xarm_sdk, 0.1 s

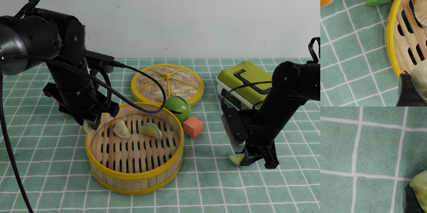R 380 -172 20, 1 20 -98, 99 11 4, 24. L 402 159 119, 20 -1 -98, -36 -93 -6, 24. Camera 11 27 510, 74 -2 -67, -2 -100 1
right.set_servo_cartesian([380.2, -172.3, 19.6, 177.9, -11.4, 96.8])
right.set_gripper_position(204)
left.set_servo_cartesian([402.4, 159.5, 119.1, -176.3, -10.8, -21.8])
left.set_gripper_position(201)

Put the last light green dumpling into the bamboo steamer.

right.set_servo_cartesian([380.3, -171.5, 14.4, 178.5, -11.1, 96.6])
right.set_gripper_position(96)
left.set_servo_cartesian([384.6, 111.2, 96.4, -174.6, -8.4, -26.7])
left.set_gripper_position(92)
